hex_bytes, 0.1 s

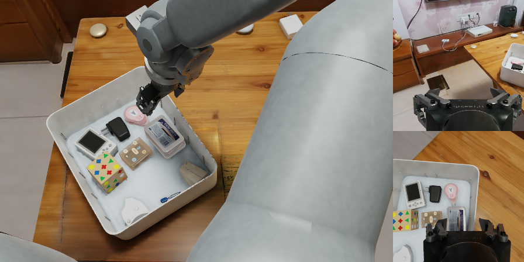R -124 732 490, -19 95 23, 79 0 62, 66. L -655 618 343, 35 56 75, 90 1 -43, 102. Camera 863, -6 86 50, 100 7 0

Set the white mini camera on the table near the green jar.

83174682181D8017AD56C800800800800800800000
